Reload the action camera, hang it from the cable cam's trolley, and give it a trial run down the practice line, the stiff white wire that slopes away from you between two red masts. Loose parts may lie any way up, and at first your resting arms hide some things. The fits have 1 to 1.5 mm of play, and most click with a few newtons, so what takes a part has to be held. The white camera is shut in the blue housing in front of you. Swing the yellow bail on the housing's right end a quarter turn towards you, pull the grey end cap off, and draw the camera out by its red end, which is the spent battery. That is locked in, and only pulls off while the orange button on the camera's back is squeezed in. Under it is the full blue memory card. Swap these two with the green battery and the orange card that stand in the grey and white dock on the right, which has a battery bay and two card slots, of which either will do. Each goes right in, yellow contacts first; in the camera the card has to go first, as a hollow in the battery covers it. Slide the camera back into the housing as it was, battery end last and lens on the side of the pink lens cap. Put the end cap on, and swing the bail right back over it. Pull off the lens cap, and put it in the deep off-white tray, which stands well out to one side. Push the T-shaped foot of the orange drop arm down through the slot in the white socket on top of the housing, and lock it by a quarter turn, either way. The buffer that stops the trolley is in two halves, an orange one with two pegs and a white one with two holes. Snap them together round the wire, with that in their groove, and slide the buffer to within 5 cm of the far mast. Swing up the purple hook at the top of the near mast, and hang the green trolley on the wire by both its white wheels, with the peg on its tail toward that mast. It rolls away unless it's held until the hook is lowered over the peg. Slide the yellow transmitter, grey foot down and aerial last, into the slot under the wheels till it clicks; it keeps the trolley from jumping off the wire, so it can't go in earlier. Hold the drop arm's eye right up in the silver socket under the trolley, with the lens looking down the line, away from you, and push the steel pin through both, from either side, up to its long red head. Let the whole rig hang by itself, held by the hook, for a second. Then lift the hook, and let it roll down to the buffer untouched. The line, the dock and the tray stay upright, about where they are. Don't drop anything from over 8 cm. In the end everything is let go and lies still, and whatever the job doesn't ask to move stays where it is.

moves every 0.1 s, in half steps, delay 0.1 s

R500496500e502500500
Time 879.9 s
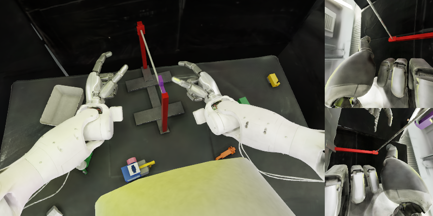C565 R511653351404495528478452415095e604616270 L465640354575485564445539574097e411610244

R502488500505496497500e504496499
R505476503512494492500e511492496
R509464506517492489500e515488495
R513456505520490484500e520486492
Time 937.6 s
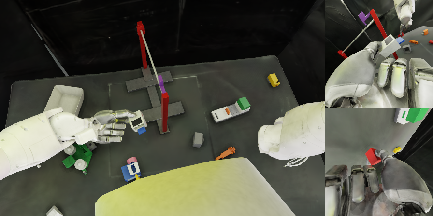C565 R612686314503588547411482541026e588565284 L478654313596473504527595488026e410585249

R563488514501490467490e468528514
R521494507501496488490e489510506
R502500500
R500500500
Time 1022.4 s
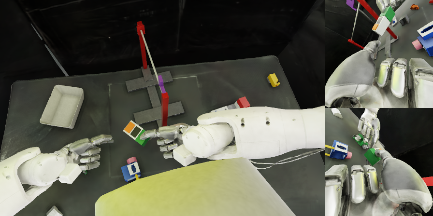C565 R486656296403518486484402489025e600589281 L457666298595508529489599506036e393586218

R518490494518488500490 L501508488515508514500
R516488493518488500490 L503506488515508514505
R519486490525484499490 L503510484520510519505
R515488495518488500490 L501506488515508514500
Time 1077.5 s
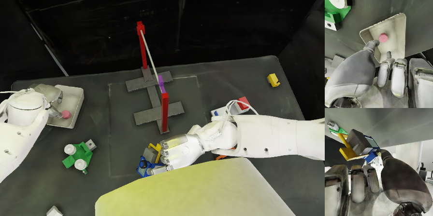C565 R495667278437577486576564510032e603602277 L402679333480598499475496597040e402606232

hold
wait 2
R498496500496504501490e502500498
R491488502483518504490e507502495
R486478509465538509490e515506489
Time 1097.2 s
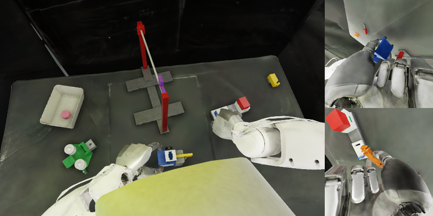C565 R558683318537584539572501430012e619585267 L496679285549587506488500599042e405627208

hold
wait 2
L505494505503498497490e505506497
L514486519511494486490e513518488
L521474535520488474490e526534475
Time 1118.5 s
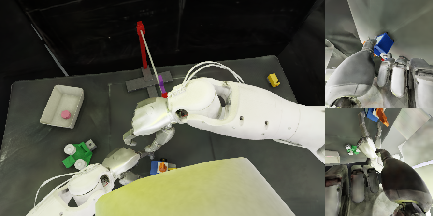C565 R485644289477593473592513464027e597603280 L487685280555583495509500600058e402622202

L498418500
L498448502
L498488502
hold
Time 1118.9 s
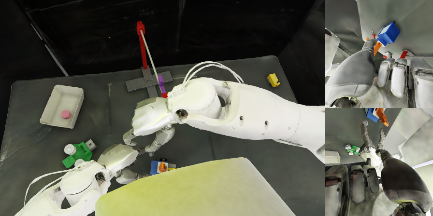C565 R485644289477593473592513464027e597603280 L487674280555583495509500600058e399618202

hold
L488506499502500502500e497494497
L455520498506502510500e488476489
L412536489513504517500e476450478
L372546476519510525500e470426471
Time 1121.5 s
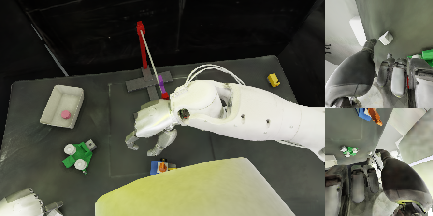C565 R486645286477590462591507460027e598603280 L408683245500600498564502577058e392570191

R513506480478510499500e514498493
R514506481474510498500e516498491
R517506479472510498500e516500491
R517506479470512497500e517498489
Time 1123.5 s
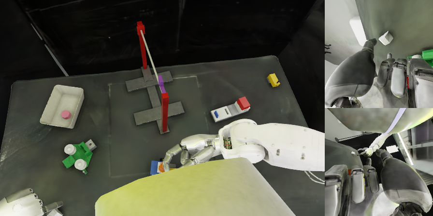C565 R507646271431488429549420466027e620600264 L408683245500600498564502577058e392570191

R530512515444530494500e522494474
R533512516444530494500e523492472
R535516516444532496500e523492470
R537518516444532496500e521492472
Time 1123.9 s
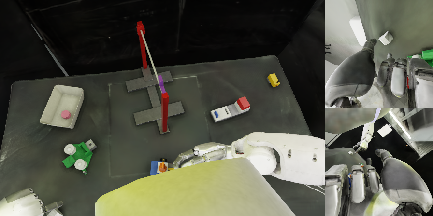C565 R513648274417466456541409493027e625598258 L408683245500600498564502577058e392570191

R540520515443532498500e521490472
R541522517443532498500e519492469
R542526515443532500500e519492469
R544528514442534502500e517490469
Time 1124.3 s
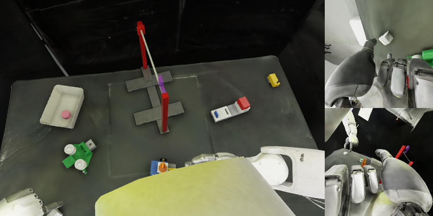C565 R521652277410456495542412522027e629596252 L408683245500600498564502577058e392570191

R548528513444534502500e517490469
R551530509446534502500e515488469
R552532507446536504500e515490469
R552532505448536505500e513490470
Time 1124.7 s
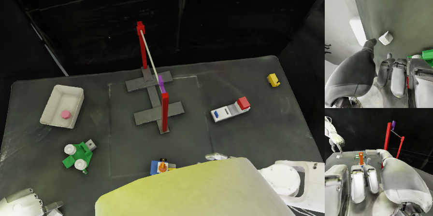C565 R531658280415461536553427544027e632594245 L408683245500600498564502577058e392570191

R553534501449536507500e513490470
R553532501451536508500e511492470
R554534496453536508500e511490470
R555534492455536509500e508490471
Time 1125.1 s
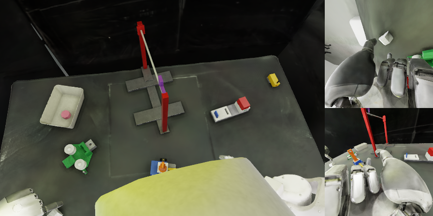C565 R542665281432477569569449551027e635592239 L408683245500600498564502577058e392570191

R554532489457536511500e508490473
R554532487459536511500e508490473
R552532485461536510500e506490475
R551532481463536508500e506490475
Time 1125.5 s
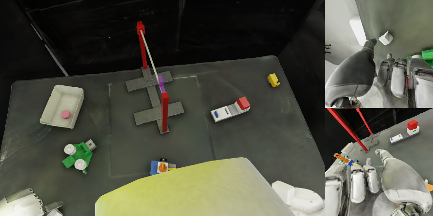C565 R554671279455498589586471543027e636590233 L408683245500600498564502577058e392570191

R550530478465534511500e506492475
R547526480469534510500e504492474
R546526479472534508500e503492476
R544524477474532509500e503492478
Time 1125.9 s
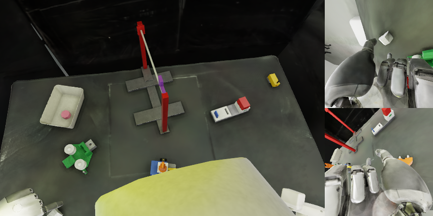C565 R564678275478519596596486525027e637588227 L408683245500600498564502577058e392570191

R540522476476530509500e502492480
R537522473476528509500e502492480
R534518477478526507500e502492482
R532516476482524506500e501494484
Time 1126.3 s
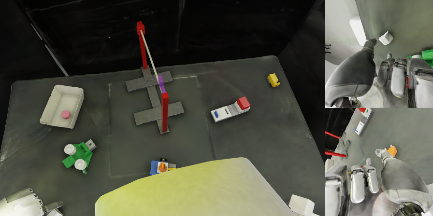C565 R573682270498536593600495505027e638587223 L408683245500600498564502577058e392570191

R528516475485522505500e501496486
R525514481487520503500e501496488
R520510484487518503500e500496490
R516508485489514504500e500496490
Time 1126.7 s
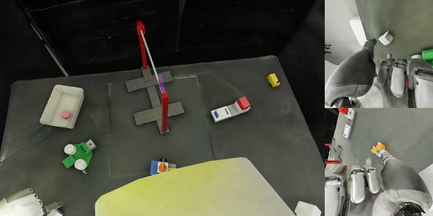C565 R578686265511546588599498489027e638586220 L408683245500600498564502577058e392570191

R513508487493510503500e500498492
R510504492496508501500e501498496
R507502495498506502500e500498498
R503502497e500500498
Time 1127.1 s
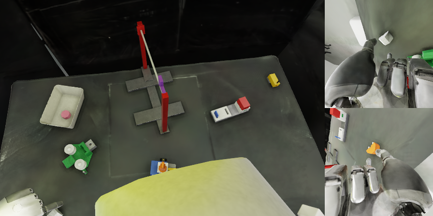C565 R581687263516551585598499482027e638585219 L408683245500600498564502577058e392570191

hold
hold
hold
hold
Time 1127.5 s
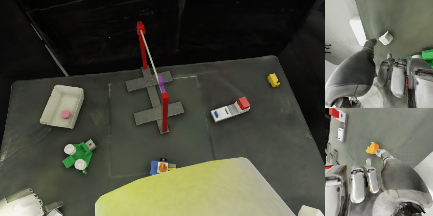C565 R581687263516551584598499482027e638585219 L408683245500600498564502577058e392570191

R501502504500500500536 L500512500500500500491
R502506509500500500536 L498522498500500500491
R502506511500500500519 L500526498
R500504510e500506490 L500526500
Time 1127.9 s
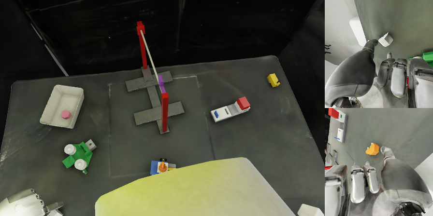C565 R581688264516551584598499481061e638586220 L408686244500600498564502577051e392573191

R501508515e500508492 L500526500
R504512521 L502526498
R503514523 L502526498
R503514523 L500524498
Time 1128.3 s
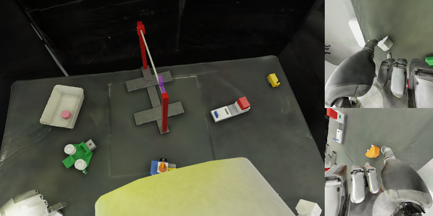C565 R582690267517551584598499481062e638588221 L408691244500600498564501577051e391577191

R504512521e499510514 L500518500500500500488
R502512521e498510510 L500512500500500500488
R500508516500500500489 L500506500
R499504512500500500489
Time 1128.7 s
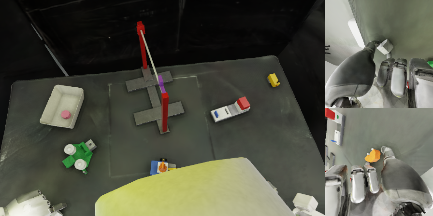C565 R583693271517551584598499481060e638590225 L408695244500600498564501577038e391580191

R501502506500500500460 L500502500500500500462
R500500502500500500460 L500502500500500500462
R500500500500500500461 L500500498500500500477
R500500500500498500461 L500500498500500500477
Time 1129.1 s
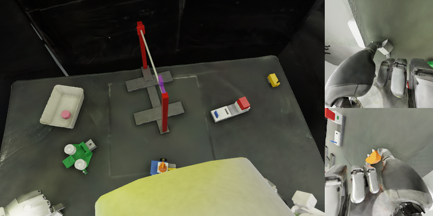C565 R583693273517551584598499481042e637590226 L408695244500600498564501577027e391581191

R500500500500498500461 L500500500500500500477
hold
hold
R500496500 L500496500
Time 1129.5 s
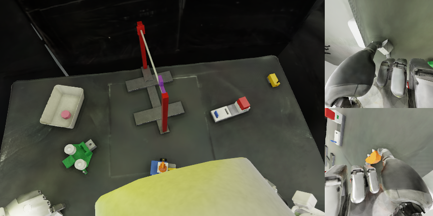C565 R583693272516551584598499482042e638590225 L408695244500600498564501577027e391580191

R500492500 L500492500
R500482498e502498425 L500482500
R500474500e500494414 L500474500
R504452501 L498452500e505442515
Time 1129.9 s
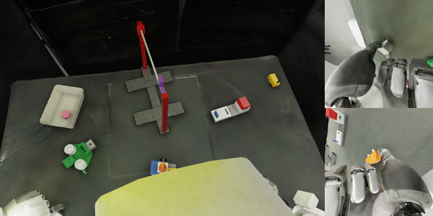C565 R582690273516551584598499482042e638589216 L408692244500600498564501577027e391577192

R502432498 L500432500e510420521
R505460497 L499458496
R505492497e499490496 L496488499
hold
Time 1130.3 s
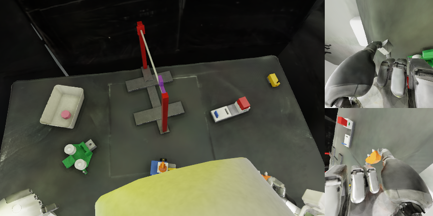C565 R583681273516551584598499482042e636584203 L408683244500600498564502577027e392567194

hold
hold
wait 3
L500500508502496498490e498504498
L503502531507488495490e497518495
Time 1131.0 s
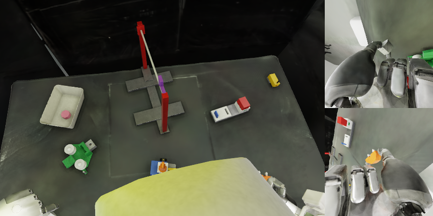C565 R583681273516551584598499482042e636584203 L408683244500600498563501577027e392568194

L507506561512476492490e494536490
L509506590515464487490e492556490
L513504616517456479490e493572492
L519498635519450471490e496586501
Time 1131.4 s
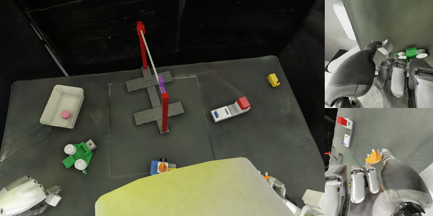C565 R583681272516551584598499482042e636584203 L409684259507599508545490589027e391577192

L526492651518446465490e500596510
L535482665517446459490e507602526
L547472670513448452490e515606542
L563462671508454444490e524602560
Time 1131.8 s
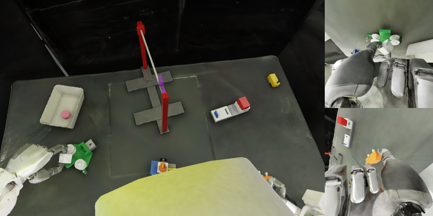C565 R583681272516551584598499482042e636584203 L415682292527593526501472596027e392597196

L581448673505462442490e532594579
L600434668501470439490e541582593
L619420657497480438490e549566601
L632408644495490439490e556550609
